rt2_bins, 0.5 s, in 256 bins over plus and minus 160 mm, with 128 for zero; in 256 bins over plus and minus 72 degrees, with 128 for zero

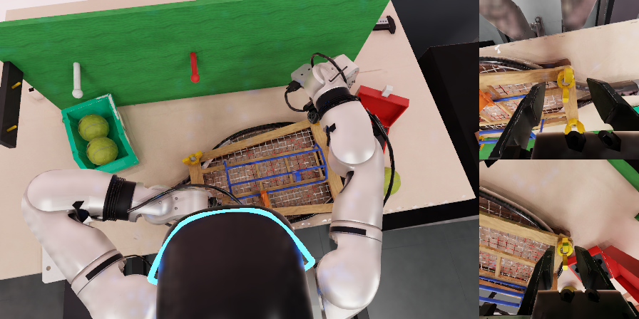R 349 -221 64, 1 -1 -100, 53 -84 1, 30. L 149 66 61, 0 0 -100, 8 100 0, 58. Camera 59 -4 692, 31 -4 -95, -11 -99 0

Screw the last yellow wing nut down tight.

0 128 128 128 128 127 129 31 129 127 129 127 128 128 255
